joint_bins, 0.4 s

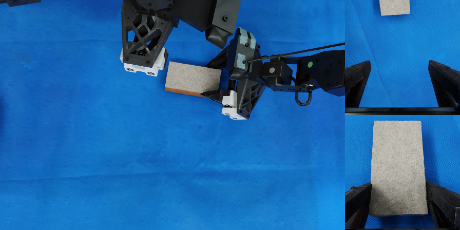R joints -12 15 49 -2 -27 0, 86 -51 22, 15 77 -62, 98 -18 1, 54. L joints 13 13 -8 -2 81 25, 89 43 197, -2 -10 -99, -98 22 0, 62. Camera -168 22 776, 23 0 -97, 1 -100 1

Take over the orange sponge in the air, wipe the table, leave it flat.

152 127 131 129 126 127 172 128 128 128 128 128 128 255
